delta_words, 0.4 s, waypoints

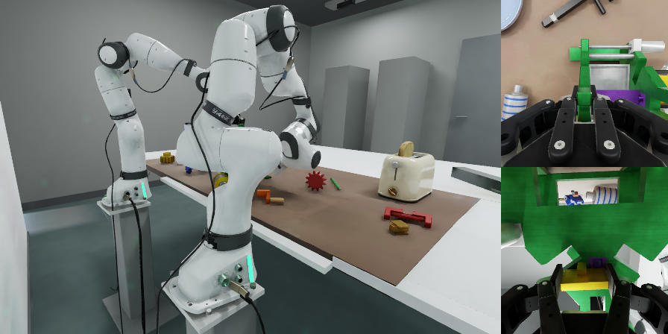R 18 187 1181, -65 4 76, -76 -4 -65, 56. L -63 118 1274, 19 97 18, 66 1 -75, 17. Camera 327, 0 22 98, 100 0 0

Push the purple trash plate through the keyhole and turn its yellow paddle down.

R right 6 up 6 away 1 tipaway 1 open 21 L left 4 down 27 near 10 tipnear 2 tipleft 2 close 17
